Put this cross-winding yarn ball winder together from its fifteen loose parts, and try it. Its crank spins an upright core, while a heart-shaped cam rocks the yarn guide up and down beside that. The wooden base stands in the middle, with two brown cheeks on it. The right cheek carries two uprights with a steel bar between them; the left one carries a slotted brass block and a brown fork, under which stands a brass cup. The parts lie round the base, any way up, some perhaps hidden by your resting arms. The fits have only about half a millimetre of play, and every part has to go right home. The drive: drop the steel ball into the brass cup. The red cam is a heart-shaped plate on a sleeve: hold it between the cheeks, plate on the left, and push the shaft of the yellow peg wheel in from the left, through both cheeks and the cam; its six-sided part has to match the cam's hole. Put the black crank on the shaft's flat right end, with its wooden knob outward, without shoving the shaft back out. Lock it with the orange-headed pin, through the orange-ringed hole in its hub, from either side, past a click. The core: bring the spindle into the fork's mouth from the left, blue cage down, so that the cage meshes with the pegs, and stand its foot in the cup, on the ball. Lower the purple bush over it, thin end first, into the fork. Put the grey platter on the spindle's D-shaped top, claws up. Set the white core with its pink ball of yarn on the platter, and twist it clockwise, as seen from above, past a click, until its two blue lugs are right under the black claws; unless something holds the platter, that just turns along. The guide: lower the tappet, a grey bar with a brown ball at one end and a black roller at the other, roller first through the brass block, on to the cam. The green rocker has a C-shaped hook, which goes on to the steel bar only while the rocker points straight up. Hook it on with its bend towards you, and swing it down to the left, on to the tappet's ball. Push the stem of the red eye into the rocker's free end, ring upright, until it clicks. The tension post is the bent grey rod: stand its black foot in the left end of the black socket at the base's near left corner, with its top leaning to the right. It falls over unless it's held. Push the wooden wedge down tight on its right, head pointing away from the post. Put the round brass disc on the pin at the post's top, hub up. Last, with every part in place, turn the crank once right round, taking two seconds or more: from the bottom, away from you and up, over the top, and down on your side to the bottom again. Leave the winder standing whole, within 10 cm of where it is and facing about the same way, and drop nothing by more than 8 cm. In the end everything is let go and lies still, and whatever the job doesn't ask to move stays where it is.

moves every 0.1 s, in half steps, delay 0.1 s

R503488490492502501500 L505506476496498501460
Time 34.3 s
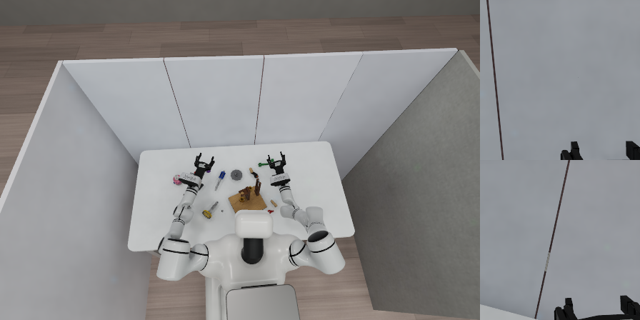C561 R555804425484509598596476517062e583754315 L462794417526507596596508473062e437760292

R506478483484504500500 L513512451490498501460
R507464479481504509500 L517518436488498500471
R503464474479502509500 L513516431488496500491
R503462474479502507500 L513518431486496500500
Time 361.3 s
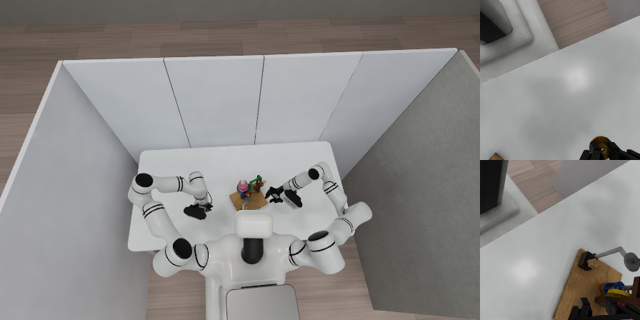C561 R541796357451587498425459552024e612734317 L463808348500600500406500534014e423698332

R508490501514492500500 L539474507
R504490501514492500500 L539474509
R502488500518488500500 L549466509
R504488499520486501500 L565458513502498498490
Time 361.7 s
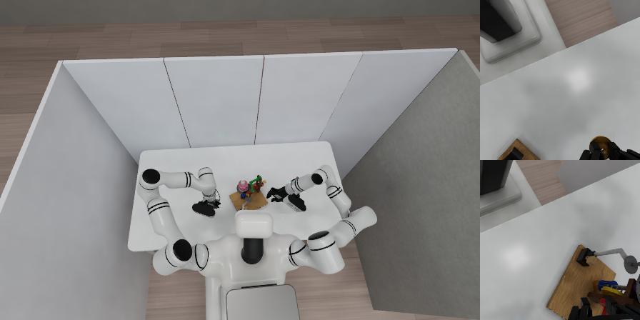C561 R542794357451587505421453540024e615733313 L473802349500600500406500534014e429695336

R504492501514492502500 L539474507
R502492500514492500500 L541476508
R502490500518488500500 L554470507
R500488498520486501500 L569462511
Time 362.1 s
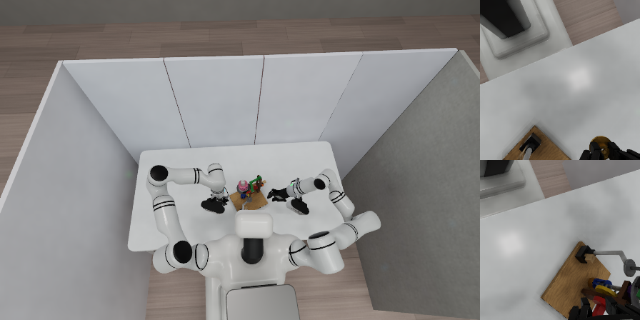C561 R543792356450586511418448526024e618734308 L485795351500600500405500532014e438693339

R502494500512494500500 L539476507
R500492498514492500500 L543480508
R502488500518488500500 L555478509500498502490
R502488498520486501500 L573472512
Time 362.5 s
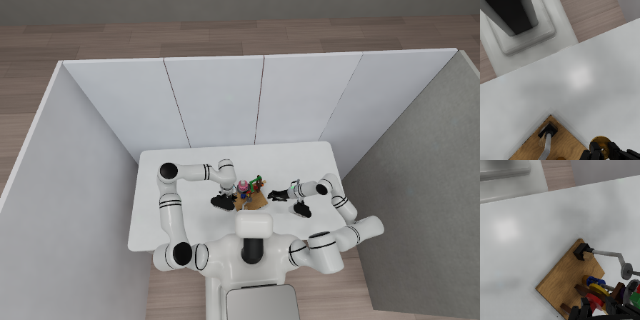C561 R543790356449584517417447515024e619734304 L493790352500600500405500532014e446691340

R502492500514492502500 L546484506
R500492498512492500500 L546490506500498498490
R500488500518488500500 L559488508
R502488498522486501500 L575486510
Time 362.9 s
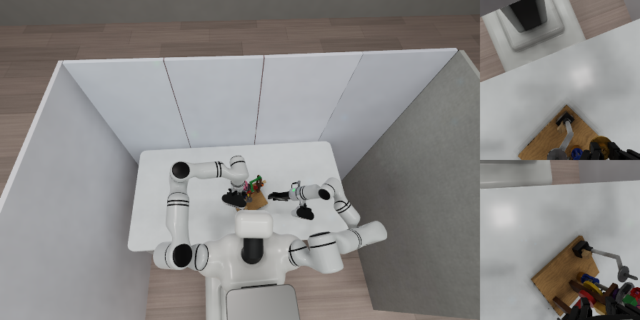C561 R544788355447582522416445502024e621734299 L504787354500600500405500531014e456691341

R504486499526484501500 L569492509
R502482498530482500500 L565496509
R503482496530482500500 L540500503
R503482496530480500500 L514500498
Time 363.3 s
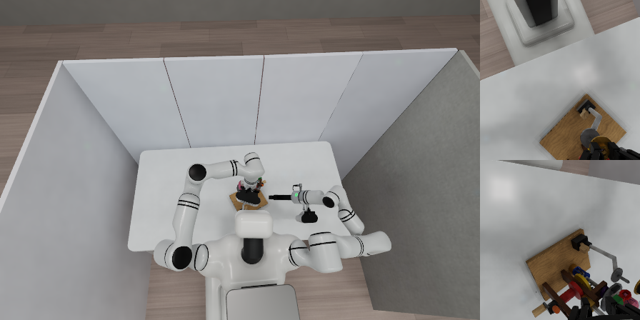C561 R544785355444577531417447479024e622735290 L517786356501600501405500531014e468692340

R503482496530480502500
R503480496530480502500
R502482498530482502500
R502482498530482502500
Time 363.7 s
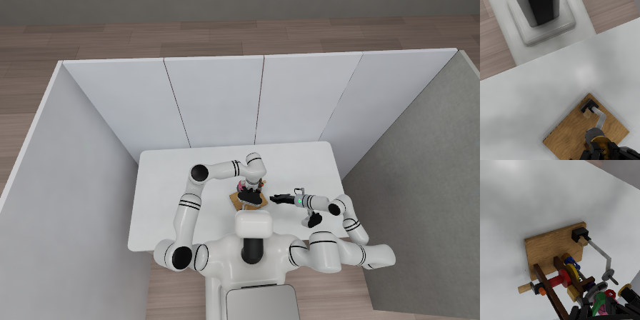C561 R544782354438569537423455454024e623736279 L518786356501600501405500531014e470692340

R504482499530482502500
R506482501530484502500
R506484501530484502500
R506484499530482502500
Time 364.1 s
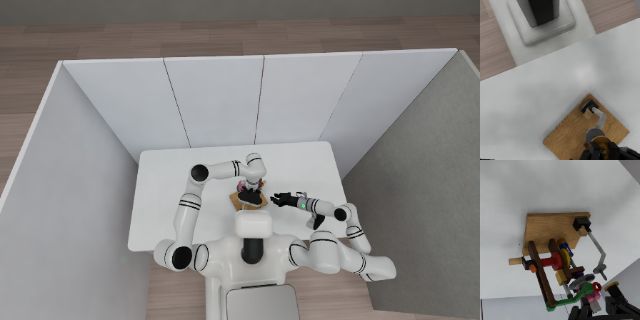C561 R544777352430557542434471431024e620737269 L518786356501600500405500531014e470692340

R508484501528484502500
R508486499524486501500
R506492499516490502500
R506494501514490500500
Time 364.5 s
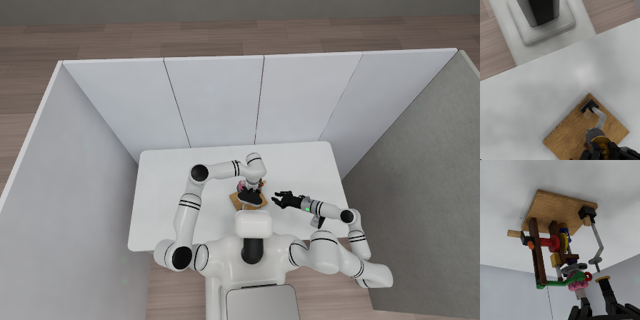C561 R545774352424549543444484419024e617739265 L518786356501600500405500531014e470692340

R504490499520488501500
R504490501518490502500
R504494499514492502500
R504492499516490500500
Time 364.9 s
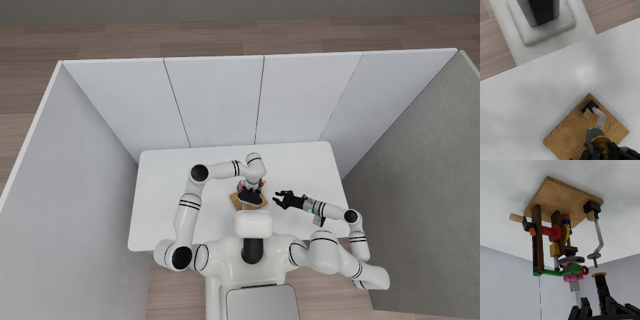C561 R545772351420543542451496413024e616741264 L518786356501600500405500531014e470692340

R502496500508494501500
R502500502
R500500502
hold
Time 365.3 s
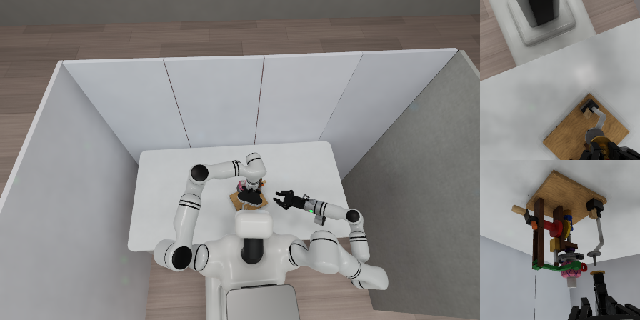C561 R546771351419541542454499411024e615742265 L518786356501600500405500531014e470692340

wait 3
L498504502498498500490
L497510504
L497516504
L500518500498500498490
L500516500
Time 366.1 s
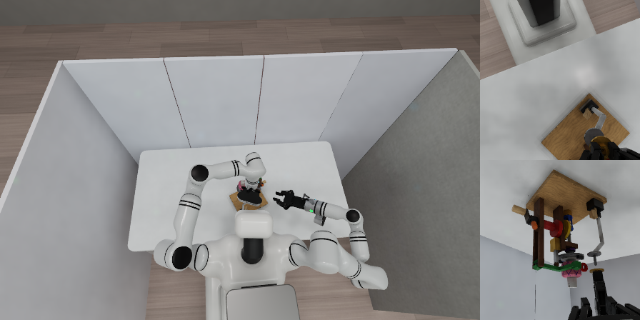C561 R546771351419541542454499411024e615742265 L517788356501600499405501530014e470693340

L498516500
L500516498
L500518498
L502518498
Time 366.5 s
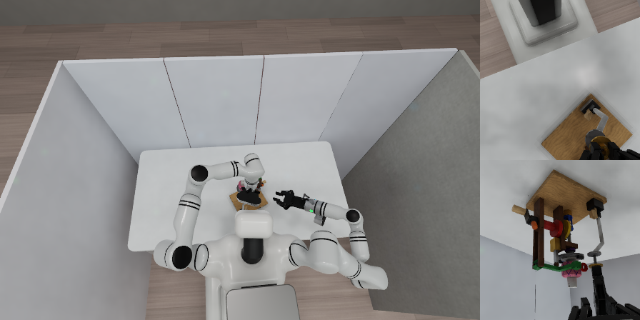C561 R546771351419541542454499411024e615742265 L517790356502600499405502530014e469695340

L500518498
L500514500
L500514500
L500516500
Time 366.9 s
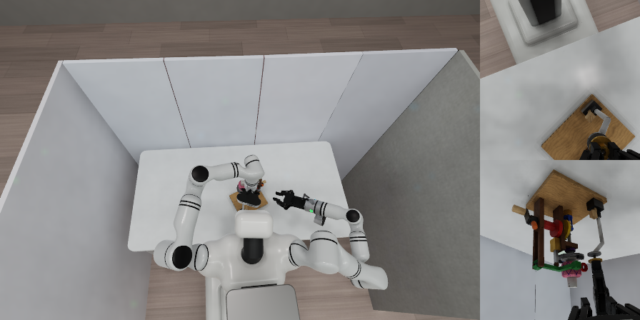C561 R546771351419541542454499411024e615742265 L517792356502600499405502530014e469696340

L500518500
L502514500
L502508500
L500504500
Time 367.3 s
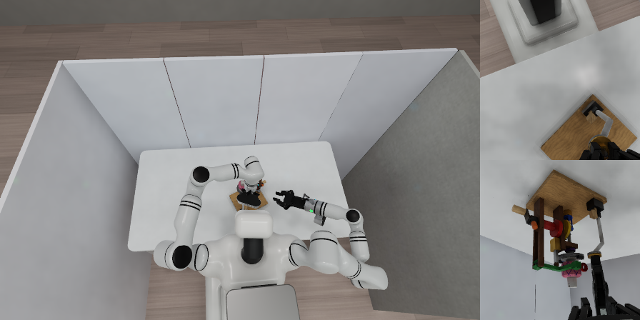C561 R546771351419541542454499411024e615742265 L517795356502600499405502530014e470698340

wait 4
L500500500500500500537
L500500500500500500537
L500500500500500500530
L500500500500500500510
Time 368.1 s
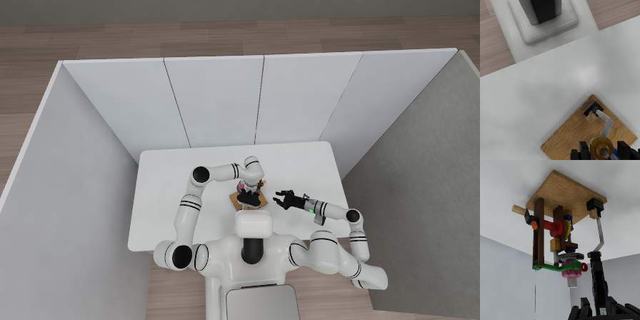C561 R546771351419541542454499411024e615742265 L517795356502600499405502530045e470698340

hold
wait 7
R515504510507498493508 L500486500
R530510520514496488508 L500472500
R542520532519494480505 L500460502
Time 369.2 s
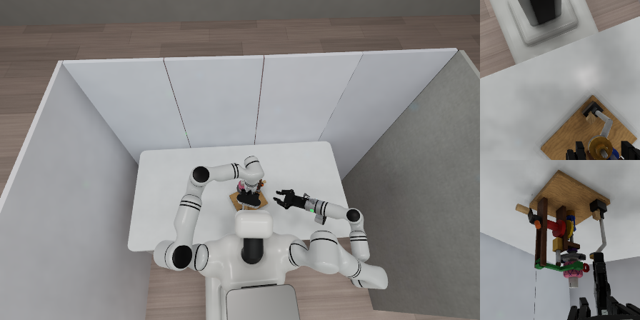C561 R548772353420542543455506411031e615742267 L517793356502600499405502530050e470697340

R548528537522490475500 L499456504
R541534540524490473500 L499448504
R531540539524490475500 L499442504
R513544538525490477500 L499462504
